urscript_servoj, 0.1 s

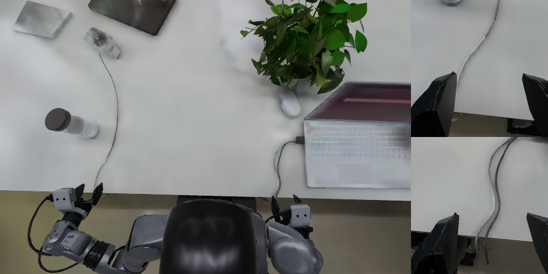R joints 79 -16 -12 -41 21 -6 24, 52 -221 76, 76 8 -65, 10 -99 1, 62. L joints 31 28 76 -10 -7 40 -75, 71 411 90, 75 3 -66, 10 -99 7, 60. Camera 135 10 732, 17 4 -98, 3 -100 -4
servoj([1.3825, -0.2801, -0.2033, -0.7191, 0.3690, -0.0965, 0.4113]) # right
rq_move(57) # right
servoj([0.5326, 0.4887, 1.3235, -0.1810, -0.1263, 0.6923, -1.3073]) # left
rq_move(62) # left

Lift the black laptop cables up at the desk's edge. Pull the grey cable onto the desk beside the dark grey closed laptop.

servoj([1.4165, -0.2511, -0.1602, -0.6732, 0.3145, -0.1377, 0.4167]) # right
rq_move(65) # right
servoj([0.5774, 0.5332, 1.3550, 0.0183, -0.0631, 0.5970, -1.2861]) # left
rq_move(72) # left
